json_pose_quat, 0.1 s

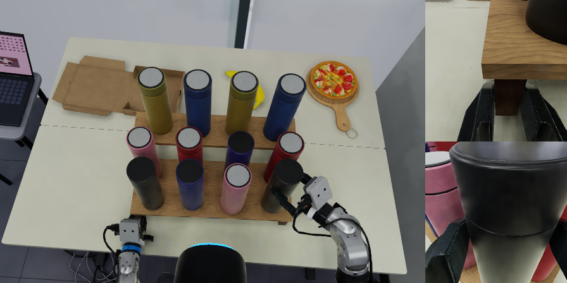R 287 -163 254, 71 68 -19, 69 -72 -1, 63. L 256 212 26, 96 0 -28, 0 -100 0, 20. Camera -10 11 1029, 45 0 -89, 4 -100 2
{"right": {"position": [0.287, -0.163, 0.254], "rotation": [0.242, -0.717, -0.285, -0.588], "gripper": 0.063}, "left": {"position": [0.256, 0.212, 0.026], "rotation": [0.000, 0.799, 0.001, 0.601], "gripper": 0.020}}

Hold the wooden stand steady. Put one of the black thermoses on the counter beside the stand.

{"right": {"position": [0.287, -0.162, 0.256], "rotation": [0.241, -0.714, -0.287, -0.591], "gripper": 0.022}, "left": {"rotation": [0.001, 0.799, 0.001, 0.602], "gripper": 0.000}}
